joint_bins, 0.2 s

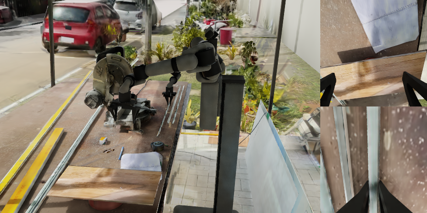R joints -45 64 -83 -40 2 -40 -37, 273 -544 15, 0 14 -99, 100 -1 0, 12. L joints -70 90 -67 -104 -5 -3 -74, 370 423 276, 2 9 -100, -99 15 -1, 89. Camera 12 1789 853, 13 -93 -34, -99 -14 0

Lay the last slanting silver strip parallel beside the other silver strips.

128 128 128 128 128 128 128 0 128 128 128 128 128 128 128 254
